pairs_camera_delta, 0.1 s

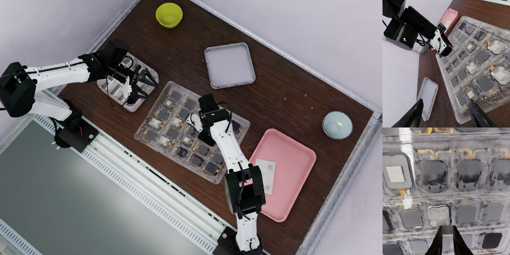R 74 29 1173, -1 22 98, 52 -83 19, 15. L -143 -132 1104, 83 48 29, -55 57 61, 63. Camera 1175, 0 -28 -96

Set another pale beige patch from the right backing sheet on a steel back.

R: position x=-6 y=+3 z=+0 rotation rx=-1.5 ry=+0.1 rz=-1.5 grip=-4 | L: position x=+1 y=-2 z=-1 rotation rx=+0.2 ry=-0.1 rz=-0.5 grip=+1
